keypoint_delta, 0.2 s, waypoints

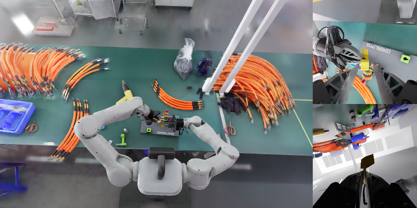R 54 1156 475, -100 3 3, -3 -31 -95, 3. L 23 1106 473, 51 86 1, -86 50 -13, 35. Camera 1395, 1 88 48, 100 -1 0

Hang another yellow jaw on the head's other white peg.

R500500500500499496500501504 L505509500505497498495503497
